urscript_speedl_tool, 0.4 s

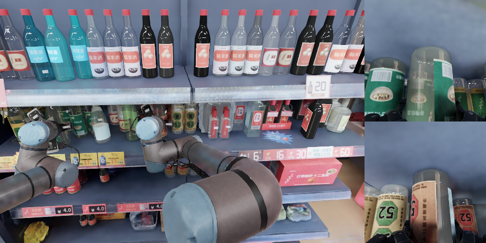R -106 453 855, 4 40 92, -100 0 5, 62. L -573 453 801, -32 40 86, -94 1 -35, 68. Camera 538, 0 46 89, 100 0 0

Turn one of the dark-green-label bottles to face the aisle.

speedl(in_tool([0.000, 0.002, -0.001, -0.18, 0.00, -0.08]), a=5) # right
rq_move(25) # right
speedl(in_tool([-0.002, -0.001, 0.001, 0.23, 0.00, 0.10]), a=5) # left
rq_move(11) # left
